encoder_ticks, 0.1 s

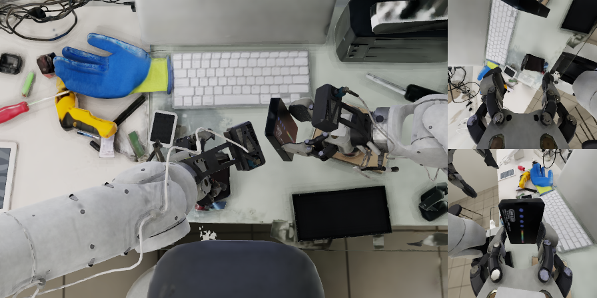R joints -145 26 131 -106 -3 -43 2, 391 -120 168, 10 91 -40, 96 -20 -21, 65. L joints -74 -76 47 -130 -40 8 -21, 328 19 204, 37 -30 -88, -89 -37 -25, 77. Camera 179 -5 1166, 17 0 -98, 0 -100 0
401,2347,3544,843,2018,1564,2074,65,1208,1188,2585,564,1597,2143,1808,77

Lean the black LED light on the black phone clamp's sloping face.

401,2347,3544,843,2018,1564,2074,25,1176,1192,2616,571,1797,2030,1838,71
